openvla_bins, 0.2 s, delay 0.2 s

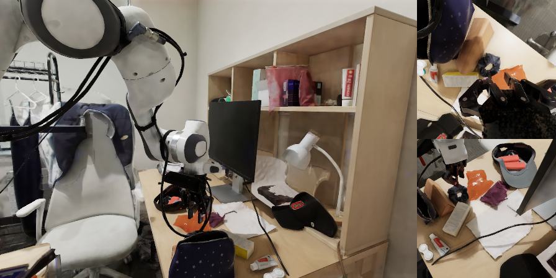R -46 282 728, -2 99 13, -81 -9 58, 42. Camera 469, 2 -99 -14

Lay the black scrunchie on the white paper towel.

127 133 126 127 125 129 122
